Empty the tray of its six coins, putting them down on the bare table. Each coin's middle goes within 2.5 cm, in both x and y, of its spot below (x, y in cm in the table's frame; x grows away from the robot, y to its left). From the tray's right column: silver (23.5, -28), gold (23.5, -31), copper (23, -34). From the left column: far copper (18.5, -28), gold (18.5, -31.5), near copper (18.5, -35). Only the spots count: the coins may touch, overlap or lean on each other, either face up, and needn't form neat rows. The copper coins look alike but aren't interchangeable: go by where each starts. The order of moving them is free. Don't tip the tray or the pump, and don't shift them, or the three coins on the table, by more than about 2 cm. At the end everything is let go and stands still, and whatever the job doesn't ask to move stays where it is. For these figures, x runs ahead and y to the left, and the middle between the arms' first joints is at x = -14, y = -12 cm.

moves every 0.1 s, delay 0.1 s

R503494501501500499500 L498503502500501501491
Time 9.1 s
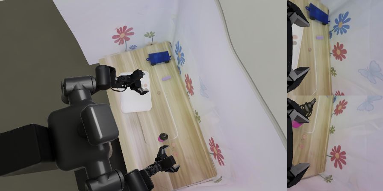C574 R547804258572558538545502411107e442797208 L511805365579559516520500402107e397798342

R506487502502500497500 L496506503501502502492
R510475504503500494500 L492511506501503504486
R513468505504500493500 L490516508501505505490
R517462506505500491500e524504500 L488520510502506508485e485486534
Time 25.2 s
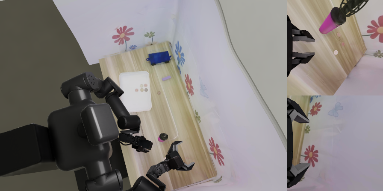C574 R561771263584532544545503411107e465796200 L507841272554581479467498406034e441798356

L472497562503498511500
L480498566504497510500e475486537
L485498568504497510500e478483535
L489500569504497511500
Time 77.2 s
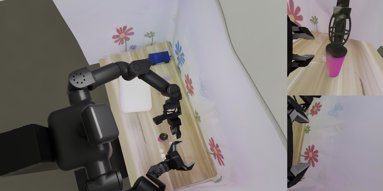C574 R561771263584532544545503411107e465796200 L553833286518562423464577553048e485761366

L501497502
L501498502e497503502
L501498501
hold
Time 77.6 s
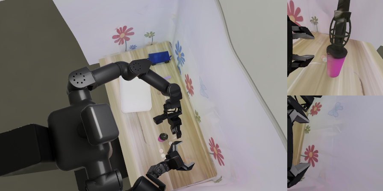C574 R561771263584532544545503411107e465796200 L553832286517562423464577553049e485761366

hold
L500500502
L500500502
hold
hold
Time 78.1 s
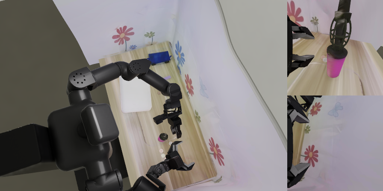C574 R561771263584532544545503411107e465796200 L553832286518561423464577553049e485761366

hold
hold
hold
hold
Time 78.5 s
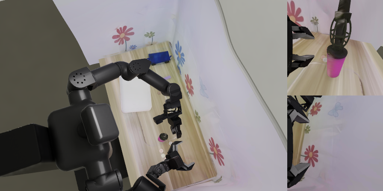C574 R561771263584532544545503411107e465796200 L553832286518561423464577553049e485761366

hold
hold
hold
hold
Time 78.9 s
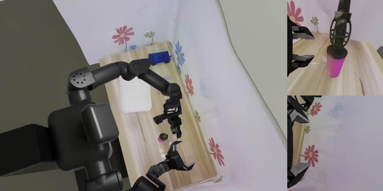C574 R561771263584532544545503411107e465796200 L553832286518561423464577553049e485761366

hold
hold
hold
hold
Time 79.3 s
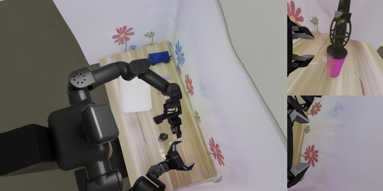C574 R561771263584532544545503411107e465796200 L553832286518561423464577553049e485761366

done
